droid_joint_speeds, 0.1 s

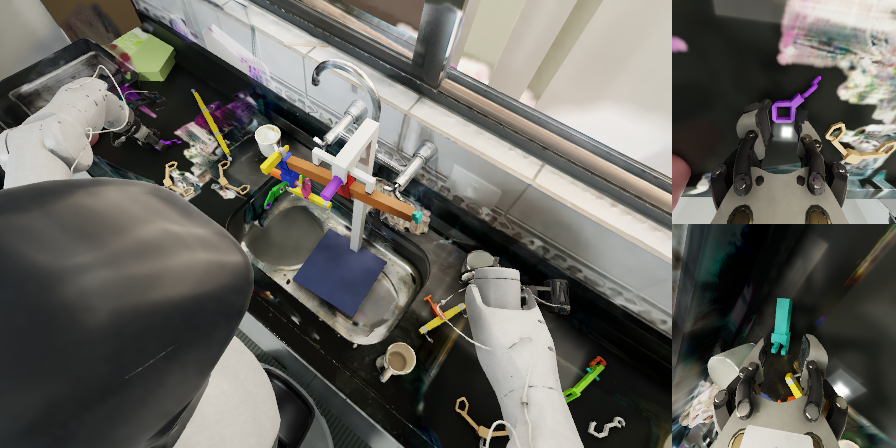R joints 22 -50 -40 -79 102 48 -23, 579 -343 60, 44 -25 -86, -79 -56 -24, 47. L joints 168 32 -94 -34 -55 -42 -31, 388 710 13, 30 0 -95, 10 -99 3, 29. Camera 149 -174 931, 35 28 -89, 62 -78 0

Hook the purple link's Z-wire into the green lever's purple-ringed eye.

[0.00, 0.00, 0.00, 0.00, 0.00, 0.00, 0.00, 0.60, -0.55, -0.09, 0.20, -0.29, 0.21, 0.05, -0.10, 1.00]
